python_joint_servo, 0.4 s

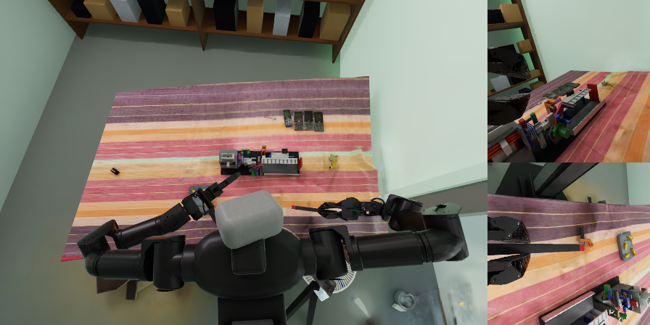R joints 6 -110 64 -105 -36 -43 25, 160 -353 145, 9 69 -72, 98 -18 -5, 16. L joints -7 74 -54 -145 -62 16 -13, 329 32 251, 57 -73 -37, -4 42 -91, 23. Camera 66 0 1286, 30 0 -96, -5 -100 -2
right.servo_j([0.103, -1.924, 1.116, -1.834, -0.622, -0.757, 0.442])
right.gripper.move(0.016)
left.servo_j([-0.119, 1.287, -0.949, -2.537, -1.084, 0.282, -0.234])
left.gripper.move(0.023)

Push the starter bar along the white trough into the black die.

right.servo_j([0.096, -1.945, 1.082, -1.910, -0.658, -0.701, 0.444])
right.gripper.move(0.000)
left.servo_j([-0.117, 1.381, -0.910, -2.565, -0.958, 0.275, -0.126])
left.gripper.move(0.024)
